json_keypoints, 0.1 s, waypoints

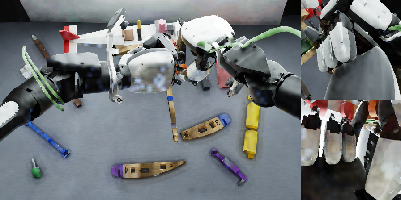R 560 -20 109, -7 70 -71, -99 -15 -5, 16, tips 39 93 68, 40 53 73, 25 72 4, 40 72 -9, 54 69 -26. L 585 45 130, 50 -11 -86, -16 -99 4, 21, tips 31 -92 68, 31 -47 68, 17 -69 6, 31 -69 -8, 46 -70 -20. Camera 169 52 745, 44 0 -90, 0 -100 0
{"right": {"points": [568.5, -104.2, 193.8, 577.6, -17.0, 109.9, 541.7, -22.5, 108.2], "thumb": [38.5, 93.1, 67.9], "index": [40.2, 52.6, 73.2], "middle": [25.1, 72.4, 4.1], "ring": [39.5, 72.3, -8.6], "little": [54.5, 68.8, -25.6]}, "left": {"points": [524.8, 58.7, 233.1, 581.9, 25.0, 131.1, 588.4, 65.4, 129.6], "thumb": [30.7, -91.9, 67.8], "index": [30.9, -47.2, 68.2], "middle": [17.4, -68.8, 5.9], "ring": [31.5, -69.0, -7.6], "little": [45.9, -69.7, -20.4]}}

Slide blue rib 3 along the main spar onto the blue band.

{"right": {"points": [568.6, -104.8, 194.1, 580.2, -17.4, 109.9, 537.4, -24.2, 108.1], "index": [40.1, 53.8, 72.7]}, "left": {"points": [525.7, 59.8, 233.3, 582.6, 24.1, 131.1, 589.7, 70.4, 129.7], "thumb": [30.9, -90.8, 67.5], "index": [30.9, -47.8, 67.9]}}
